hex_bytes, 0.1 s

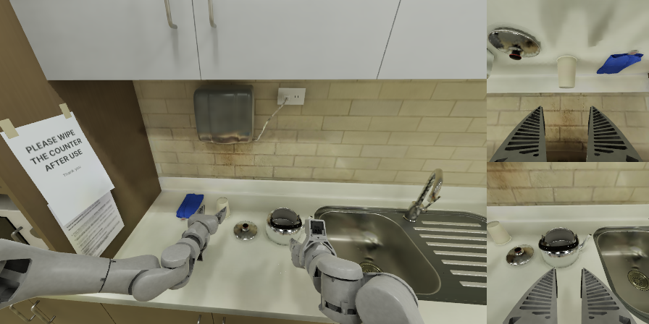R 187 567 441, 8 64 76, 99 0 -10, 45. L -128 569 610, 13 31 94, -99 0 14, 83. Base. Camera 732, -1 50 87, 100 1 0

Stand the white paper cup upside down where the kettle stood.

done
